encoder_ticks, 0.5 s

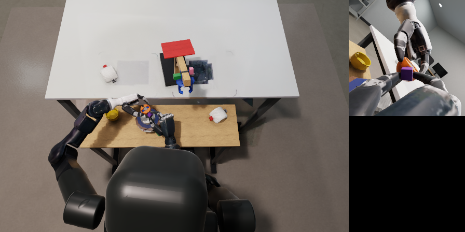R joints -19 4 45 28 -40 -10 -59, 412 86 97, 56 83 4, 52 -39 76, 15, tips -1 93 167, 6 134 172, -6 102 117, -26 105 118, -44 107 116. L joints -37 41 -31 4 -11 11 -37, 436 110 101, -27 -81 -52, 95 -32 0, 46, tips -6 73 182, -5 139 187, 9 98 122, 27 101 123, 45 104 119. Camera 12 -37 1085, 37 1 -93, 4 -100 0
1837,2096,2565,2363,1595,1930,1382,15,-1,93,167,6,134,172,-6,102,117,-26,105,118,-44,107,116,1627,2518,1692,2088,1924,2178,1625,46,-6,73,182,-5,139,187,9,98,122,27,101,123,45,104,119

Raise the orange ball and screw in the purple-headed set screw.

1836,2093,2561,2357,1635,1901,1412,0,-1,93,167,6,134,172,-6,102,117,-26,105,118,-44,107,116,1627,2518,1693,2089,1924,2178,1625,30,-6,72,182,-5,140,187,9,98,122,27,101,123,45,104,119
